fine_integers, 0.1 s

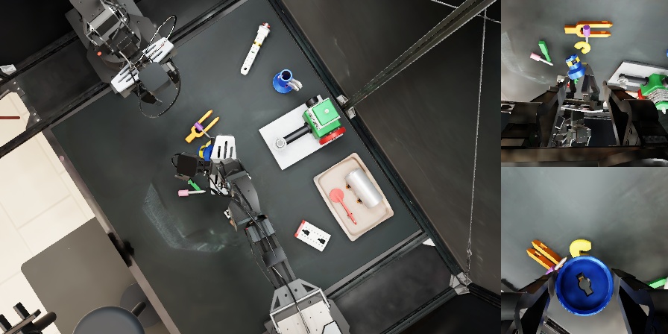R 50 80 62, -9 44 -89, -62 -73 -29, 60. L 40 243 205, 8 -58 -81, 99 17 -3, 44. Camera 92 -31 1059, 2 3 -100, 84 -55 0
4964,8049,6230,-25770,8722,3301,5960,4028,24253,20544,16833,20157,-5731,4446

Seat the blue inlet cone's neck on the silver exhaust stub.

8403,6522,8600,-26250,3939,528,1800,4028,24253,20543,16847,20169,-5709,4552
